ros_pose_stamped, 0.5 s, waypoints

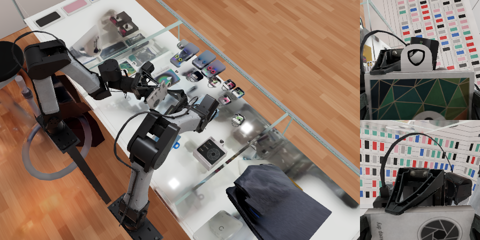R 338 -14 149, -15 98 -12, -98 -16 -14, 94. L 348 5 185, 49 -87 5, -18 -4 98, 95. Camera -52 -538 1099, 35 38 -86, 73 -68 0
right_pose: {position: {x: 0.3381, y: -0.0139, z: 0.1488}, orientation: {x: -0.601, y: 0.447, z: 0.469, w: 0.468}}
right_gripper: {position: 0.0941}
left_pose: {position: {x: 0.3479, y: 0.0049, z: 0.1852}, orientation: {x: 0.680, y: 0.117, z: 0.246, w: 0.681}}
left_gripper: {position: 0.0949}

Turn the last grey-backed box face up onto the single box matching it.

right_pose: {position: {x: 0.3386, y: -0.0134, z: 0.1486}, orientation: {x: -0.606, y: 0.447, z: 0.463, w: 0.467}}
right_gripper: {position: 0.0825}
left_pose: {position: {x: 0.3454, y: 0.0055, z: 0.1859}, orientation: {x: 0.681, y: 0.111, z: 0.245, w: 0.680}}
left_gripper: {position: 0.0828}
